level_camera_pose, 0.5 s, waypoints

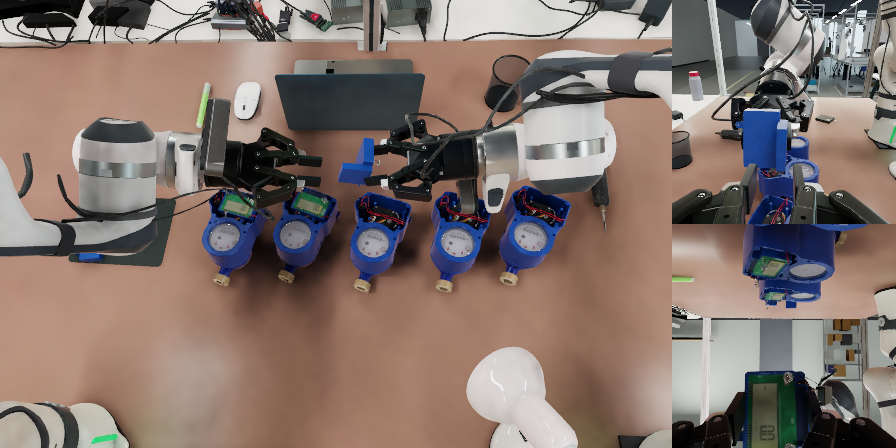R 23 682 425, -98 20 3, -2 3 -100, 52. L -70 667 409, 98 19 -1, -1 0 -100, 32. Camera 957, -5 90 43, 100 5 0
R506670356402520503498503400052 L483667352598519499499500400032

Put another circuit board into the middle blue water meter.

R512676355410544505526562426012 L489676347592538504506498400032
